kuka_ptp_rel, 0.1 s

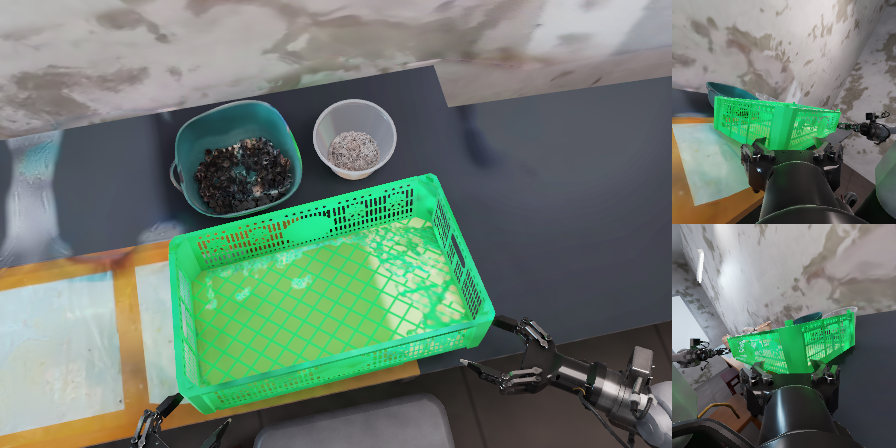R joints -152 35 75 127 68 14 -45, 251 -198 129, 56 81 -18, 72 -58 -38, 88. L joints 141 -49 -73 -127 -64 -3 54, 235 217 129, 60 -78 -17, -69 -61 39, 88. Camera 147 40 1076, 33 -7 -94, -20 -98 0

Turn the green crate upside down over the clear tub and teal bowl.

R: PTP_REL {A1 1.73, A2 1.54, A3 1.14, A4 1.82, A5 0.11, A6 -0.40, A7 0.30}
R: GRIP(87.4)
L: PTP_REL {A1 -1.21, A2 0.44, A3 -2.16, A4 0.17, A5 -1.80, A6 -0.37, A7 1.03}
